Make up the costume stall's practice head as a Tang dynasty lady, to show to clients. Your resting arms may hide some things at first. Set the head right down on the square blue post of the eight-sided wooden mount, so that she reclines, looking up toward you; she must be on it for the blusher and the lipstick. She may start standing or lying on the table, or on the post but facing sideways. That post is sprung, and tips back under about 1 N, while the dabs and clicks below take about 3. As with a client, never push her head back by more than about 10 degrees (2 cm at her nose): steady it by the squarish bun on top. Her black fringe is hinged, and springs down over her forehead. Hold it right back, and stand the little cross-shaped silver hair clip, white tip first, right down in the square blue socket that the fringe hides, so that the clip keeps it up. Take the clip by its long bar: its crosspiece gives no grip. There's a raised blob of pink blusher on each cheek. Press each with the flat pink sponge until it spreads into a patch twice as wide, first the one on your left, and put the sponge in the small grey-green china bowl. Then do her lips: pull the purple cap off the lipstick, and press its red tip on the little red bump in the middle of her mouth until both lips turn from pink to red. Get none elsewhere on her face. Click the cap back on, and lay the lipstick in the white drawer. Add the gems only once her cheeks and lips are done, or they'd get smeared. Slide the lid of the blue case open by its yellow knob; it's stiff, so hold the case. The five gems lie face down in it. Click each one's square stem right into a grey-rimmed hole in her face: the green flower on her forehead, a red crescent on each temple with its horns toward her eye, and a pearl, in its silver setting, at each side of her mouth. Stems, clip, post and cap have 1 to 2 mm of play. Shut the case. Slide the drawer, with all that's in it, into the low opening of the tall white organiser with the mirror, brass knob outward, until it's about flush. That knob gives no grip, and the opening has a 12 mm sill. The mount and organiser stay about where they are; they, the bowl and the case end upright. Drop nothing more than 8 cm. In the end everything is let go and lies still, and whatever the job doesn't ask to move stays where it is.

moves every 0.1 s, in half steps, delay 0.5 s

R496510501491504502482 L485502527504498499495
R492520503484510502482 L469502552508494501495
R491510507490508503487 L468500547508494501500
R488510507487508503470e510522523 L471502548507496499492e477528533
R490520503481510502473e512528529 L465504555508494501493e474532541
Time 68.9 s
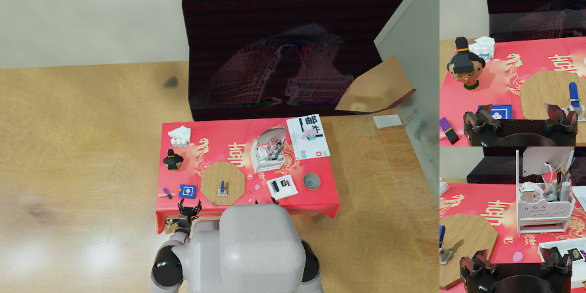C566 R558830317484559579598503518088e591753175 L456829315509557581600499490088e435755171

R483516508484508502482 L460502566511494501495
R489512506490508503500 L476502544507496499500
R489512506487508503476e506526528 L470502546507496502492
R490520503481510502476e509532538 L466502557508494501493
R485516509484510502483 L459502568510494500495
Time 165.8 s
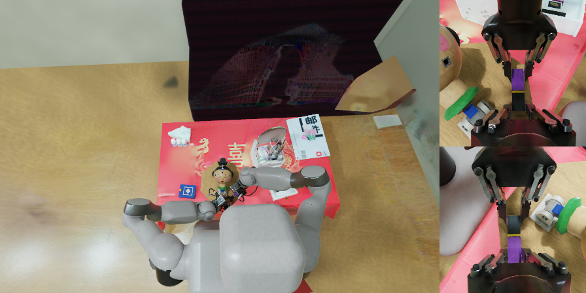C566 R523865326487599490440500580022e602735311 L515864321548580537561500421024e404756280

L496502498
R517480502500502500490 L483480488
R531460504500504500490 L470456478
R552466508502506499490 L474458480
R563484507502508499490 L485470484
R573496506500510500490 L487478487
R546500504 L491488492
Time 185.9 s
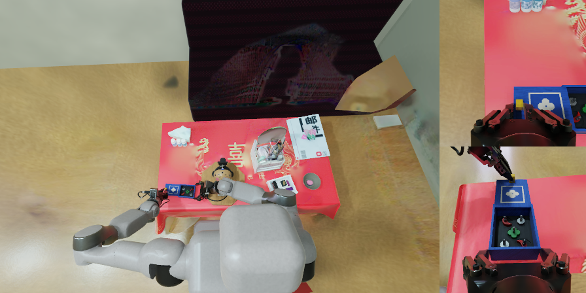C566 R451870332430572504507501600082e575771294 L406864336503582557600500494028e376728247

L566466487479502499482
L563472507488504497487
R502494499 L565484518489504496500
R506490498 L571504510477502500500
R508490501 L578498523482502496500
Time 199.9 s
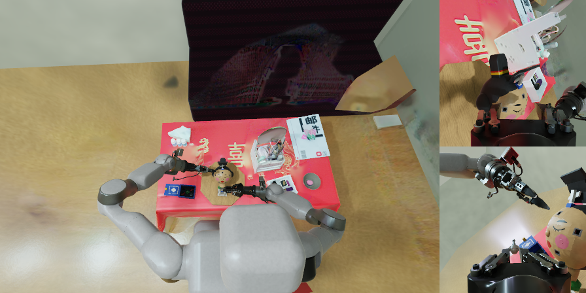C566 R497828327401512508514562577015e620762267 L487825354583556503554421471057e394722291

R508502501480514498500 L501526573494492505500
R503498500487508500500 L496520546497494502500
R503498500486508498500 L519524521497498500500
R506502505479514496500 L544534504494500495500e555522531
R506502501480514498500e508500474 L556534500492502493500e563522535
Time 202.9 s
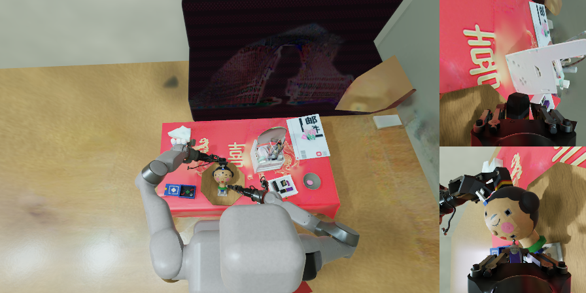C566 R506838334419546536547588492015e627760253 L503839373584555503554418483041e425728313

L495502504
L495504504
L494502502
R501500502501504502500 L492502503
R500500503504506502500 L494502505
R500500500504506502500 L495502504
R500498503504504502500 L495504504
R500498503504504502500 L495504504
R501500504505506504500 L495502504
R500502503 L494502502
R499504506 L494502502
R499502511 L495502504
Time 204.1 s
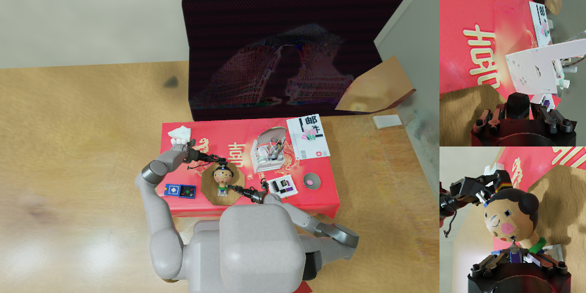C566 R506837334420544540545589493015e627760251 L503839373583555503555418483041e425728314

R500502513 L495502504
R499502511 L494502502
R497502510 L494502502
R501500507 L495502504
R501500504 L495502504
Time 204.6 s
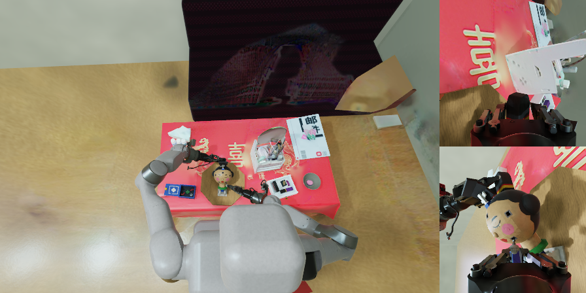C566 R505838335420542543544590494015e626761251 L503839373583555503555418483041e425728313

R501500504 L494502502
R502498503 L494502502
L495502504
L495502504
L494502502
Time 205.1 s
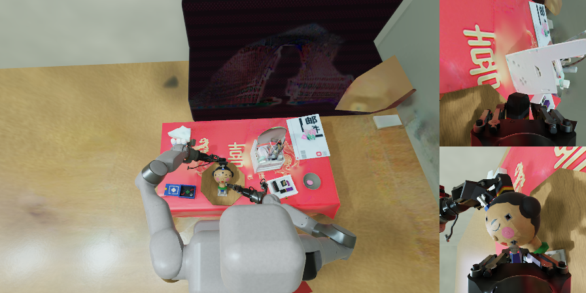C566 R505838337420542543544590494015e625762252 L503839373583555503555418483041e425728313

L494502502
L495502504
L495502504
L494504502
L494504502
L495502504
R498500507 L495502504
R496502511 L494504502
R494504515 L494504502
R495504516 L494502502
R497502510 L495502504
R498500504 L495502504
L494504502
L496504501
L496502501
L496502501
L496504501
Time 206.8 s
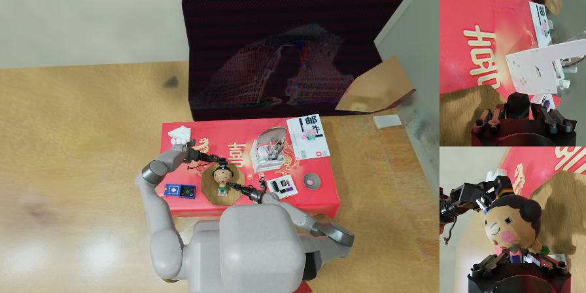C566 R504839339420542543544590494015e624763253 L503839374583555503555418482041e425728313

L496502501
L496502501
L496502501
L496502501
L496502501
L496502501
R500500503500500500514 L496502501500500500516
R500500503500500500509 L498502501500500500516
R500502500500500500505 L498502501500500500511
R499504496
R499504496 L502504499
R499504496 L503504498
R499502496 L503504498
R510496477 L477486503
R522488460 L452468507
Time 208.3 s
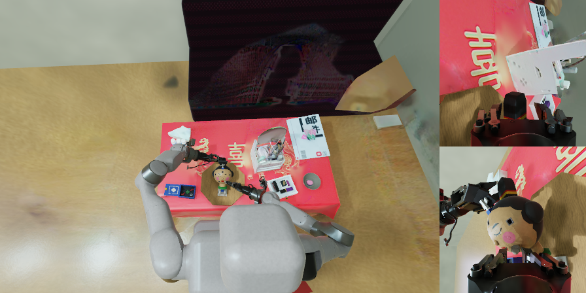C566 R504838340420542543544590494024e624763253 L502839374583555503555418482056e424728313

R514494466 L459474512
R506494475 L463496491501498512500
R508494478 L456512463499498521500
R510498477 L453504466498498517500e469444496
R503498485 L462510461498500520488e480448498
R498500491 L459526451498500527488
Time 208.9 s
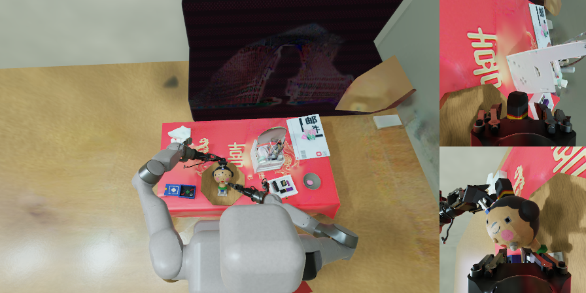C566 R507837336420542543544589494024e627760251 L496835376583555503555418482056e421724313

R498502494 L467520455499500521492
R499502493 L466520453497500522490
R499502493 L462524451497498525491
R498502494 L468520456499498521494
R498502494 L467522455497498522490
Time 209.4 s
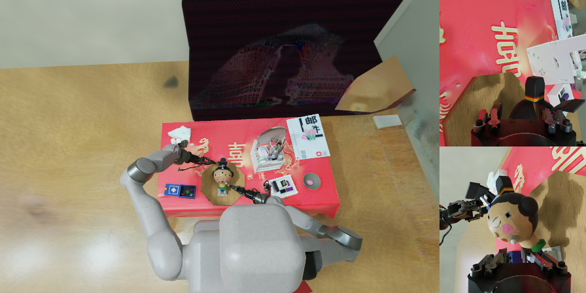C566 R509836334420542543544590494024e629758249 L484840366570571504571431484046e414714311

R499502493 L462524451497498525492
R499502493 L467520457499500521494
R499502493 L466522456497500522487
R499502493 L460526452498498527488
R498502494 L468522456499500521492
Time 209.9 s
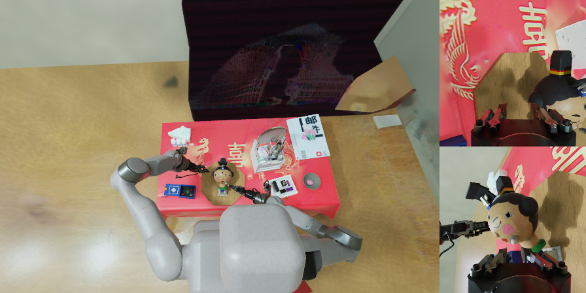C566 R509836334420542543544590494024e629758249 L474846355553585503584448487034e410706309

R498502494 L472522454497500522500
R499502496 L462526454498498527500
R499502496 L470522455497500522500
R499502496 L471520459498500520500
R499502496 L474518467499498516500
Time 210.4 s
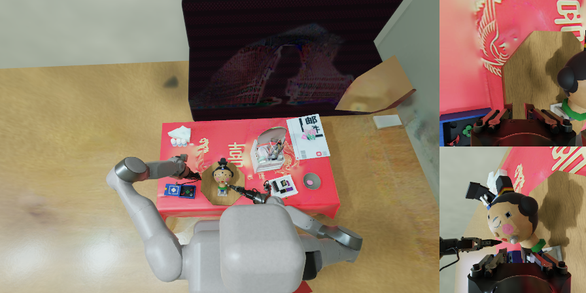C566 R509836333420542543544590494024e629758249 L463852344533594502594467488018e410702309

R499502496 L480516468498500514500e497510500
L482514471497500512500
L490512477499498508500
L493508488
L495508486498500504500
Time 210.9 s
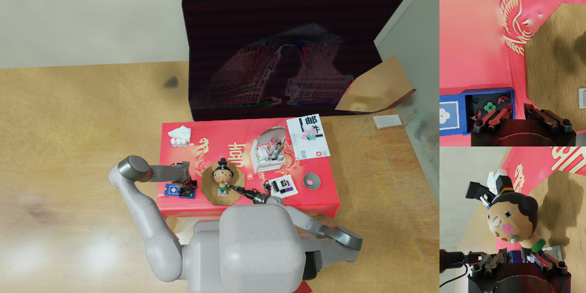C566 R509836333420542543544590494024e629758249 L454858335513599502599487490017e412701310

L490508487499500506500
L492508486499500506500
L493508485499500506500
L493508488499500506500
L495506486e495510496
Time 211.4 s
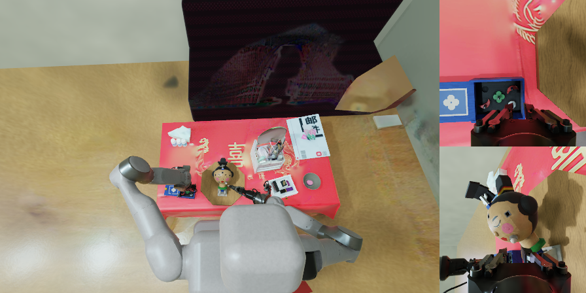C566 R509836333420542543544590494024e629758249 L450860330506600501599495490017e412703311

L497504492e492510496
L501502494
hold
hold
hold
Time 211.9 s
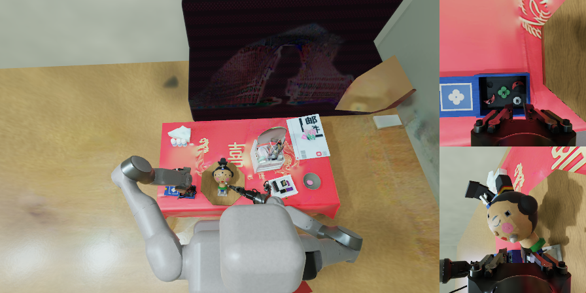C566 R509836333420542543544590494024e629758249 L448861328501600501600499490017e413704311

R496486501509496495506 L500518497
R492472499518492494506 L502532499498502501500
R488462501526488495500 L502536499
R487462500531486494500 L501534502
R488474501532486493500 L500530500
R487480500532486493500 L500528500
R488488501531486491500 L502516503e496518495
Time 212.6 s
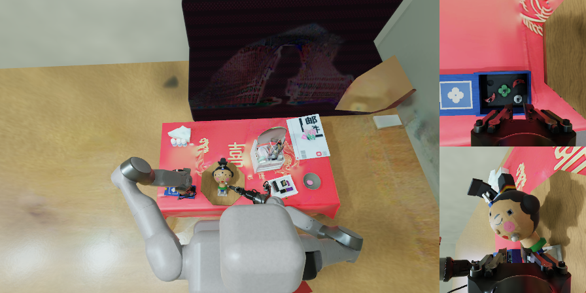C566 R508833332420542543546589501028e630757249 L448864327501600500599499490017e412706311

R488490501531486491500 L501506502e494510495
R490492503532486493500 L501500502502498499483
R488494501532486493500 L498500501501500502483
R490498503531486491500 L500500500500500500492
R487496503532486493500
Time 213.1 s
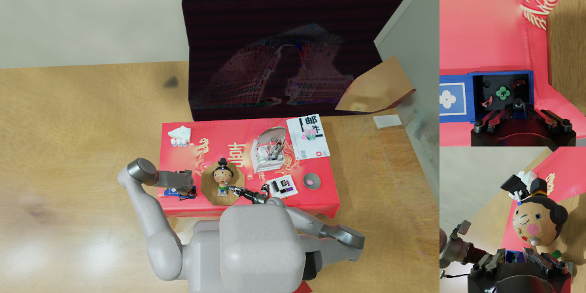C566 R505827331416535542550580533029e630756251 L448871327500600500599500489017e415712312

R488496504532486493500e490512503 L500490500
R488498501531486491500 L500480500
R491496505532488493500 L500458503
R490496503532486493500 L500442503
R488498501529486492500 L505432504500500497497
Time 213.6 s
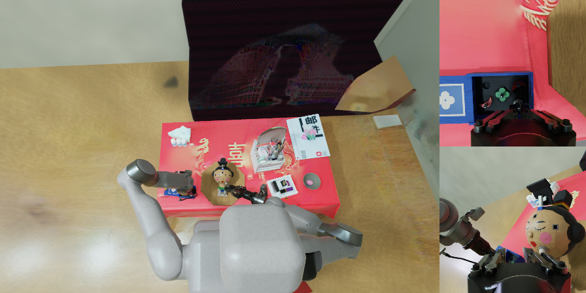C566 R501825331413529540549562562029e629757253 L448871327501600500599500490004e413712311

R489496506529488492500 L514428502501502494497
R492498503519492495500 L510448503e468470475
R492498503518492496500 L529458505501504484497e462482471
R491496502526488495500 L552456505499506473497
R492496503520490497500 L542462508500504477497
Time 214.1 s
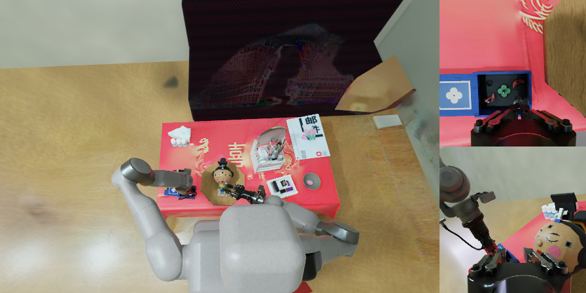C566 R498825330410525535542537583029e628759255 L448860327501600500599499489004e410705309

R492498503519492495500 L541462511500504477497
R488498501525490493500 L551458506501506472497
R490496503520492497500 L537464509501504479497
R492496506520492497500 L538464506500504480497
R491498502525490493500 L552456508501506472497
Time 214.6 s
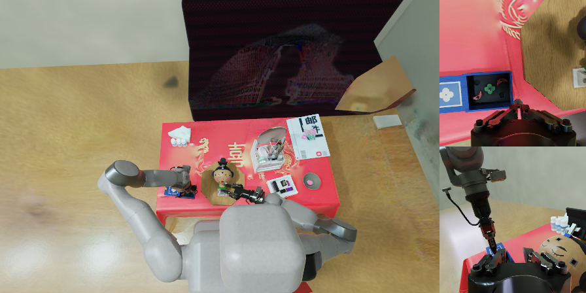C566 R496824329408523531535518592029e626759257 L457849328516599499598484486004e403698303

R492496503518492496500 L539466511501504479497
R495496504512494499500 L536468510500504480497
R495498504510496497500 L547460509499506473497
R495498504507498499500e495508496 L536468510501504479497
R495496504e495508494 L526476508501502484497
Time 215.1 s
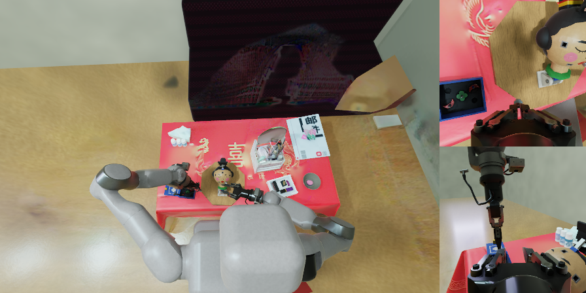C566 R494824329406522527527496596029e625760259 L470839328539592497590461481004e398696299

R499496506 L529476505499502483497e509492508
R501498504 L525480506499502486497e511490511
L516484505501504492497
L514486505501502492497
R501498504 L511490504501500494497
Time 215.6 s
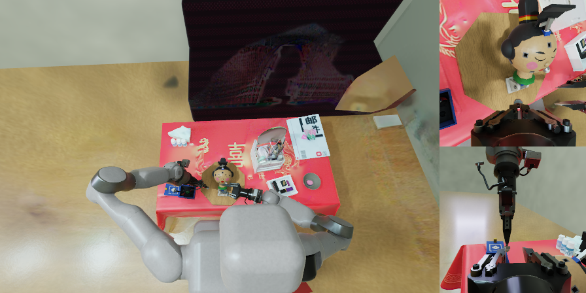C566 R493824328406522525523490597029e624761260 L479831329555583495580445477004e396696297

R501498504 L508492507501500494497e510492510
L511492504501502494497e514490512
L508492504499502496497
L509490505501502494497
L506494505
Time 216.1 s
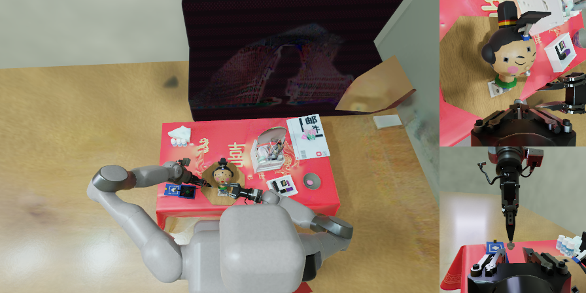C566 R493824329406521525523489597029e624761260 L485827330563577493574438476004e397695298

L505496504
L503498500e508494507
Le508494507
hold
hold
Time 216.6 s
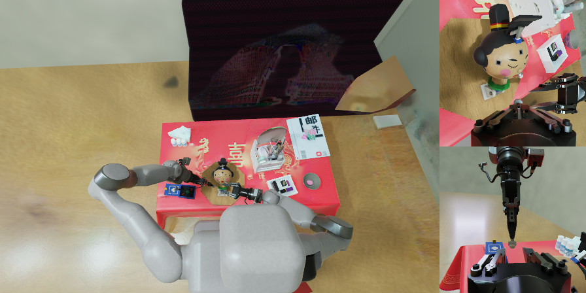C566 R493824329406521525523489597029e624761260 L487825330566574492571434475004e398694299

hold
hold
hold
hold
R488502501500500500494
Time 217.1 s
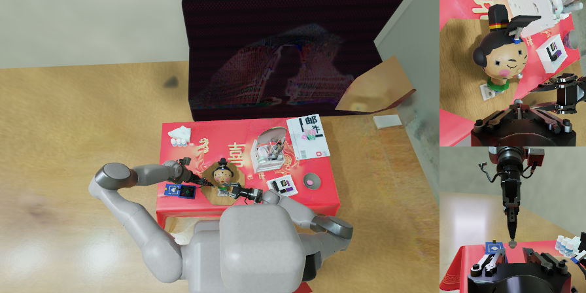C566 R493824329406521525523489597029e624762260 L487825330566574493571434475004e399694300

R478502504500500500494
R478504504
R485506504
R490506500
R490504503
R487506503
R487506503
R493506501
R496506501
